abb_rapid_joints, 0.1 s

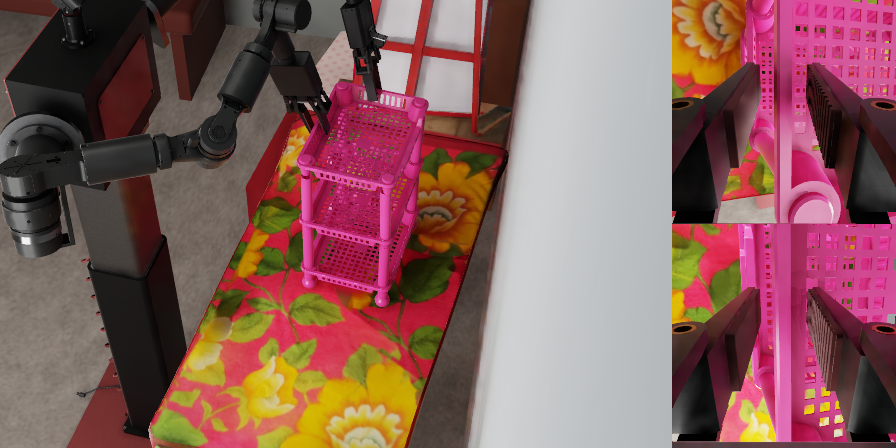R joints 5 100 49 -53 52 102 -12, 388 161 427, 25 16 -95, 97 -7 24, 29. L joints 29 42 -66 -110 -76 101 -70, 481 308 430, 30 -26 -92, -5 -97 25, 28. Camera 875 -1471 1961, -18 65 -74, 96 26 0
T_ROB_R: MoveAbsJ [5.5,99.8,49.3,-52.8,51.8,101.8,-11.6], vmax, fine, tool0;
T_ROB_R: g_MoveTo 28.7;
T_ROB_L: MoveAbsJ [29.4,42.2,-65.8,-110.5,-76.1,100.6,-70.1], vmax, fine, tool0;
T_ROB_L: g_MoveTo 28.2;

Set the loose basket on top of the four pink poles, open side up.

T_ROB_R: MoveAbsJ [5.9,100.0,49.3,-52.3,51.7,102.0,-12.0], vmax, fine, tool0;
T_ROB_R: g_MoveTo 30.2;
T_ROB_L: MoveAbsJ [29.4,42.1,-65.9,-110.7,-76.0,100.5,-70.1], vmax, fine, tool0;
T_ROB_L: g_MoveTo 29.6;
